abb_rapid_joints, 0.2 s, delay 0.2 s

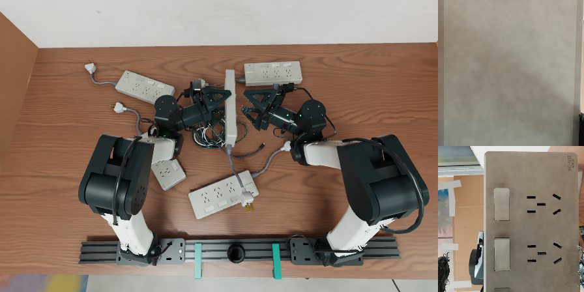R joints 13 112 43 70 -49 91, 406 -33 187, 49 87 -1, -1 0 -100, 92. L joints -13 116 49 64 54 -89, 419 26 171, 40 -92 -4, 3 -3 100, 86. Camera 75 31 788, 32 3 -95, 0 -100 -3
T_ROB_R: MoveAbsJ [13.5,112.2,43.1,69.5,-48.9,91.3], vmax, fine, tool0;
T_ROB_R: g_MoveTo 91.9;
T_ROB_L: MoveAbsJ [-12.7,115.7,48.7,63.5,54.4,-88.7], vmax, fine, tool0;
T_ROB_L: g_MoveTo 86.2;

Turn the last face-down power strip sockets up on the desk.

T_ROB_R: g_MoveTo 92.4;
T_ROB_L: MoveAbsJ [-13.7,115.0,49.9,64.2,51.0,-90.8], vmax, fine, tool0;
T_ROB_L: g_MoveTo 73.9;
